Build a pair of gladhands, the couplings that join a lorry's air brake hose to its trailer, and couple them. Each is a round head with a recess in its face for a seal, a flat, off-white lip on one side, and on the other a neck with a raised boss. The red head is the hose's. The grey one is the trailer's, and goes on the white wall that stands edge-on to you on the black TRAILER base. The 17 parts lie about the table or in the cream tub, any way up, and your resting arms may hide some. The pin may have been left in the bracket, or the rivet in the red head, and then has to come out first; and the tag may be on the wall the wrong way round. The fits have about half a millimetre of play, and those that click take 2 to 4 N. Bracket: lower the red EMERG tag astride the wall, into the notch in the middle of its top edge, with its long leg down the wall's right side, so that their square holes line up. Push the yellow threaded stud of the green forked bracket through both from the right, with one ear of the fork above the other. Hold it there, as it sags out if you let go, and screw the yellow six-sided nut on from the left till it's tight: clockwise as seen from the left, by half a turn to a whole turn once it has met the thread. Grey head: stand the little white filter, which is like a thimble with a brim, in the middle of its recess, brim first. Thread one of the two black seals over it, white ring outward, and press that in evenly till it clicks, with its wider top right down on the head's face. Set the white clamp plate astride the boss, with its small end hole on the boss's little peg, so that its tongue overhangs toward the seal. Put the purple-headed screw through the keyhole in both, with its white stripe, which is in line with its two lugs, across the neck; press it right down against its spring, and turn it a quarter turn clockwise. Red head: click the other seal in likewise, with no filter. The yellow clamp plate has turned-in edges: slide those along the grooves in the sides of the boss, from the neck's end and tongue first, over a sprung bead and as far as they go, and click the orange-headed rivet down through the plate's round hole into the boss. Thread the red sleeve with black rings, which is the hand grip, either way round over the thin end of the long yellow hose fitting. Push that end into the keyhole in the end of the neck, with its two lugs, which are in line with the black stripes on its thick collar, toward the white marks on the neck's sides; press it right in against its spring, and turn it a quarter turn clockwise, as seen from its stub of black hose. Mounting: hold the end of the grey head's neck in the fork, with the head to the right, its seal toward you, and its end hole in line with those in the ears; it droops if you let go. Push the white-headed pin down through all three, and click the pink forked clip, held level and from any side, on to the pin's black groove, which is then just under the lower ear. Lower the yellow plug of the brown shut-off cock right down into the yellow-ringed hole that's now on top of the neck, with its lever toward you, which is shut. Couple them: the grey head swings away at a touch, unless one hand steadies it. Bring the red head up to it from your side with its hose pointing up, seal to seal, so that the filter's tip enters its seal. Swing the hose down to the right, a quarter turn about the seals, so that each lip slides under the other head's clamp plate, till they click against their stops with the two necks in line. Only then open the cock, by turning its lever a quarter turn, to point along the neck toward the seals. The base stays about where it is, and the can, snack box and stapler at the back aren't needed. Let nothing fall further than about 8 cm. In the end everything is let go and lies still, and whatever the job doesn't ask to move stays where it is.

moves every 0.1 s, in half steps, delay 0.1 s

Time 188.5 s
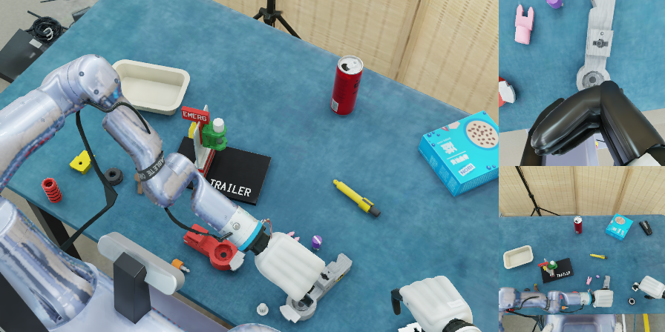C557 R564757334455588487471500596053e559665262 L517764357496600493576498435037e438675402

R464578473497508507500 L445534487479494520500e494508501
R477560486 L471544492492500510500
R491530496e490532495 L489530493
R492510498e493516493 L496510498
hold
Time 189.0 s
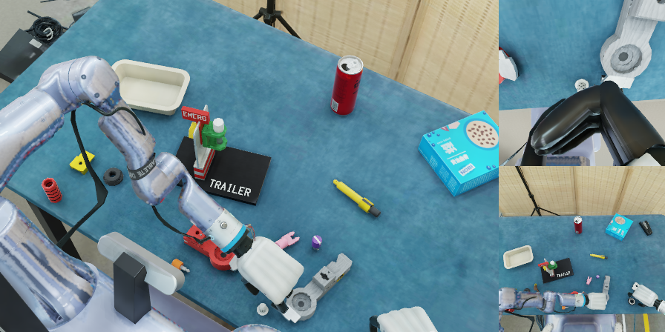C557 R558772330451586487476500597053e555677259 L507771355483596479579500439031e437675402

hold
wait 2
R497514499500502500496 L498516497
R493528500 L497530495
R491534496 L495534496
R491530496 L496530498
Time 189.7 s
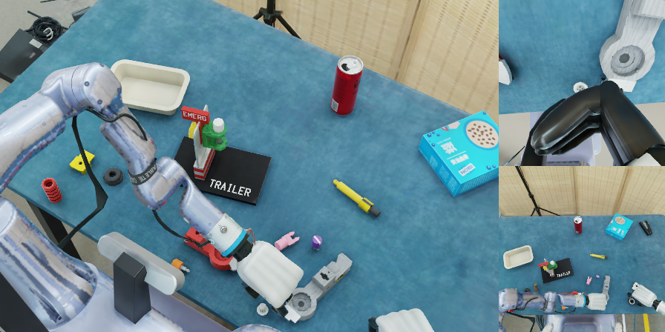C557 R557775330452587488477500597053e554680258 L507775354483596479579500439031e438678400

R491524496 L496524498
R493520497 L496520498
R496512498500502500494 L499514498500500500491
R497506499500502500494 L499508498502500499491
R497502499500500500490 L499504498499500498491
